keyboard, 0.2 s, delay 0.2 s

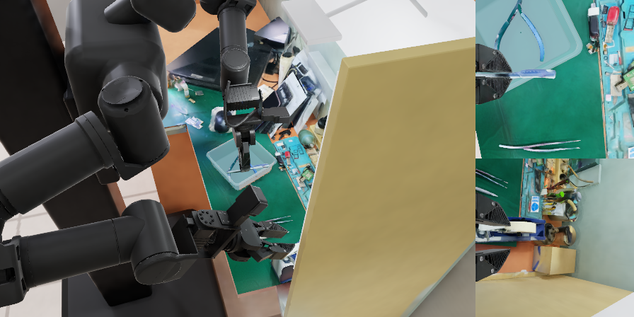R 102 779 433, 74 60 29, 36 0 -93, 33. L 15 904 755, 3 99 -12, 18 -12 -98, 8. Camera 988, 0 75 66, 100 1 0

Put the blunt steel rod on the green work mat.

R> x1 L> d6 f2 s26 k2 x8
